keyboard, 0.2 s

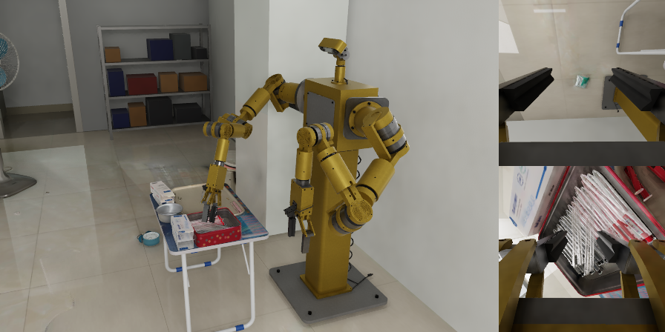R -167 818 1600, -19 89 -42, 36 46 81, 52. L 159 743 1270, -3 100 1, -32 -2 95, 91. Camera 866, 0 34 94, 100 0 0

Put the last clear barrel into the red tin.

-
